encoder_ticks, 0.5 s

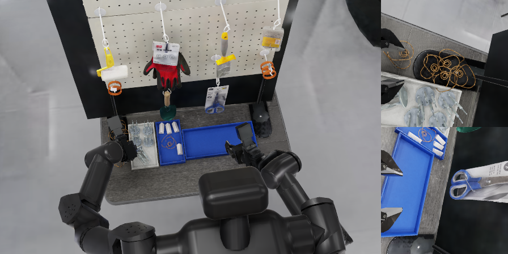R joints -1 -18 19 -118 -32 58 -21, 471 -127 152, 73 19 -66, 25 -97 1, 51. L joints -37 37 -45 -70 96 43 51, 524 290 68, 36 10 -93, 26 -97 -1, 44. Camera -262 144 1761, 45 -6 -89, -14 -99 0
2039,1844,2261,706,1682,2712,1810,51,1627,2467,1533,1246,3136,2540,2632,44

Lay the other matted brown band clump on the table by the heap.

2039,1844,2261,706,1682,2712,1810,50,1687,2404,1579,1148,3120,2502,2747,44
